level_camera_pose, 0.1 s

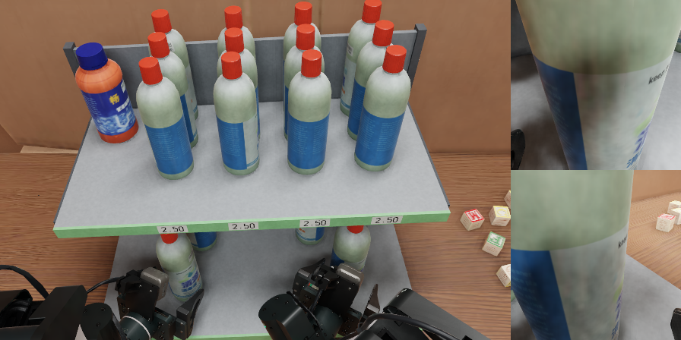R 128 714 383, 50 18 85, 86 4 -51, 97. L -179 713 376, 44 25 86, 89 0 -45, 96. Camera 793, -3 74 67, 100 5 0
R532678346550518585586504449097 L455678344544525586589500455096

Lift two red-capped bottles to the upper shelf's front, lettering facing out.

R527678344514522597599495487098 L451676343512524596599500488097
